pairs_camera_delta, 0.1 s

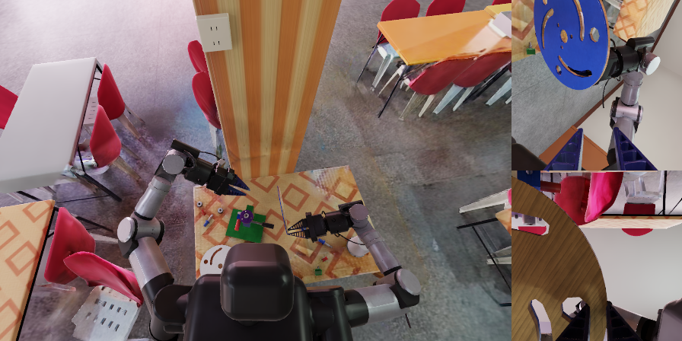R 143 260 975, -92 28 29, 13 89 -44, 15. L -37 79 875, 85 37 37, 52 -67 -53, 28. Camera 1314, -2 -48 -88

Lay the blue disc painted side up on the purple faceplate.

R: position x=-11 y=-1 z=-10 rotation rx=-0.1 ry=-2.3 rz=+1.8 grip=-15 | L: position x=+2 y=-4 z=-4 rotation rx=-2.1 ry=+0.8 rz=-1.5 grip=-1
